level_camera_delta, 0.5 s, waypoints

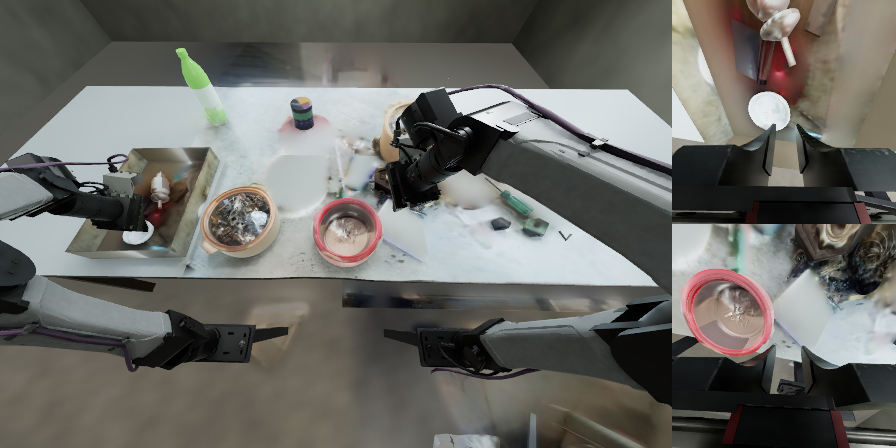R 166 406 262, -8 93 35, 97 0 24, 40. L -581 507 252, -16 92 36, 98 19 -3, 30. Camera 563, 0 89 46, 100 0 0

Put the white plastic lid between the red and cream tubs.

R500499500500501501499 L497514503501500502501
